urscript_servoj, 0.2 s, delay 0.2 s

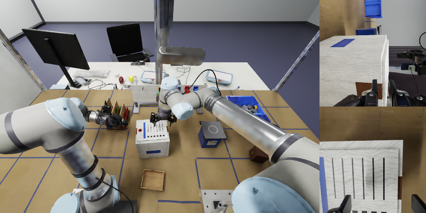R joints 114 -87 102 -107 -85 20, 405 -22 252, -1 10 -99, 9 -99 -10, 87. L joints -62 -107 -110 -126 35 77, 447 205 219, -9 -98 -17, -2 -17 99, 18. Camera -70 -12 926, 68 1 -73, 0 -100 0
servoj([1.9903, -1.5207, 1.7752, -1.8641, -1.4898, 0.3431]) # right
rq_move(2) # right
servoj([-1.0867, -1.8682, -1.9245, -2.1982, 0.6131, 1.3393]) # left
rq_move(203) # left

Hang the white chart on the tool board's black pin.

servoj([1.9895, -1.5214, 1.7797, -1.8670, -1.4888, 0.3424]) # right
rq_move(1) # right
servoj([-1.0983, -1.9469, -1.9585, -2.3794, 0.5746, 1.5826]) # left
